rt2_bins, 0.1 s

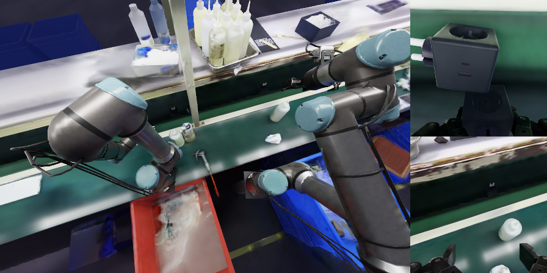R 377 -359 424, 49 1 -87, 2 -100 1, 87. L 417 524 58, 55 17 -82, -37 93 -6, 58. Camera -67 4 873, 41 4 -91, 4 -100 -2

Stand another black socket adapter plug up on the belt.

0 128 128 128 128 128 128 1 128 128 125 127 129 128 201
